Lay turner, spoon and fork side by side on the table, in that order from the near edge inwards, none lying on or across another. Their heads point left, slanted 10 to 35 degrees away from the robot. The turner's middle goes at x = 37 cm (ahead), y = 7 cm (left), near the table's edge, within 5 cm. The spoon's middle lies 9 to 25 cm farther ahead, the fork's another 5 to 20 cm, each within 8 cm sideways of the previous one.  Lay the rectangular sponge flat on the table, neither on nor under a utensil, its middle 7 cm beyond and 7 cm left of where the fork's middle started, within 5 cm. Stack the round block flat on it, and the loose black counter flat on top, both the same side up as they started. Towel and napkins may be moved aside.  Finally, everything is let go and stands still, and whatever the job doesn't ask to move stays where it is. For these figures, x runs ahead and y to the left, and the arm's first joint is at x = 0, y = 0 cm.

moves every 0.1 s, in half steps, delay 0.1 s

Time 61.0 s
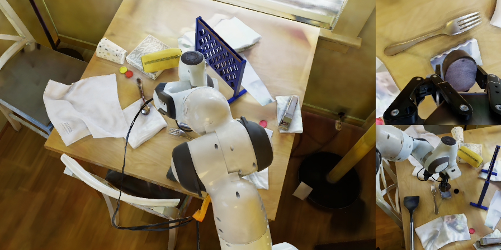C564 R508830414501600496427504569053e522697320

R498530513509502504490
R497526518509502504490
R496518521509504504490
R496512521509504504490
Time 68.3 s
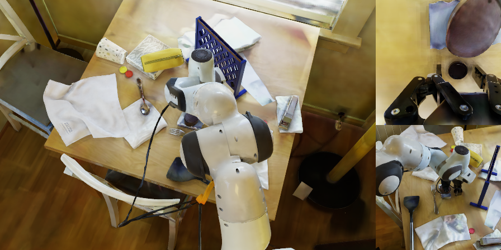C564 R516844431501600500407500537050e527713333

hold
hold
R500498500498498501460
R500498500497498499460
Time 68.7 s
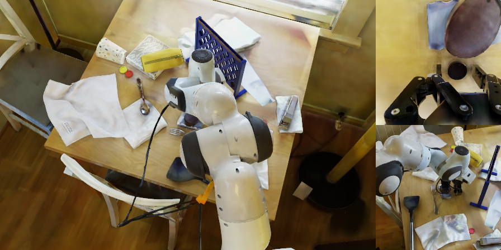C564 R515844432500600500407500538049e527713333

R502500499497498499460
R501500497497498499462
R502502496497498499470
R502502496497498499471
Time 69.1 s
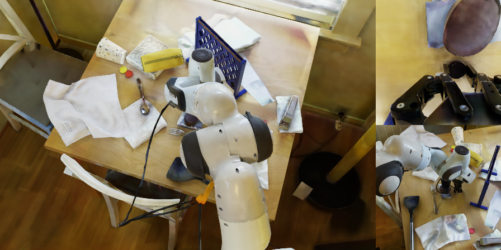C564 R515844432500600501407500538029e527713333

R502502496497498499471
R502502496
R502502496
R502502496
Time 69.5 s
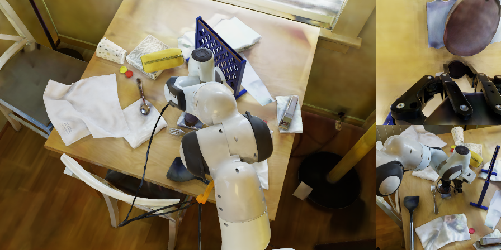C564 R515844432500600500407500537029e527713333

R502502496
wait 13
R501470497
R501440497
R501410497
R499380498
